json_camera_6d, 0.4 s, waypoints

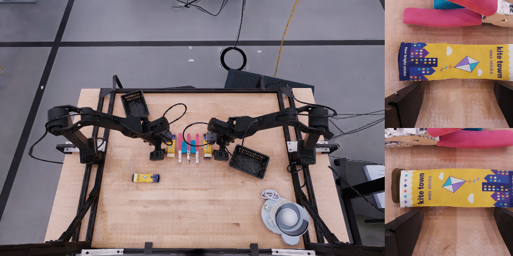R 98 83 1076, -39 38 84, 0 -91 41, 65. L -125 82 1080, 40 37 84, 0 91 -41, 65. Camera 1034, -1 -41 -91
{"right": {"position": [0.098, 0.083, 1.076], "rotation": [-0.923, -0.162, -0.350, 0.004, -0.911, 0.411], "gripper": 0.065}, "left": {"position": [-0.125, 0.082, 1.080], "rotation": [0.916, -0.167, -0.366, 0.003, 0.913, -0.409], "gripper": 0.065}}

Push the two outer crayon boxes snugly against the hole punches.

{"right": {"position": [0.078, 0.083, 1.076], "rotation": [-0.925, -0.176, -0.336, 0.019, -0.907, 0.421], "gripper": 0.066}, "left": {"position": [-0.110, 0.082, 1.079], "rotation": [0.912, -0.178, -0.369, 0.008, 0.908, -0.418], "gripper": 0.066}}
